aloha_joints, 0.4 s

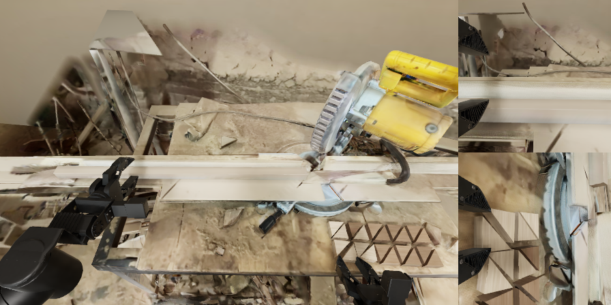R joints 16 -18 -1 -132 -9 54 16, 455 -197 26, 76 33 -57, 39 -92 -1, 49. L joints 59 37 39 -148 -38 36 -23, 354 503 186, 85 33 -40, -36 -18 -92, 61. Camera 131 48 749, 57 29 -77, 45 -89 0
[1.038, 0.646, 0.674, -2.584, -0.671, 0.635, -0.395, 0.57, 0.281, -0.311, -0.021, -2.311, -0.166, 0.942, 0.287, 0.46]

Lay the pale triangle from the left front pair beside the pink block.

[1.038, 0.646, 0.674, -2.584, -0.671, 0.635, -0.395, 0.57, 0.237, -0.316, -0.056, -2.428, -0.194, 1.106, 0.298, 0.33]
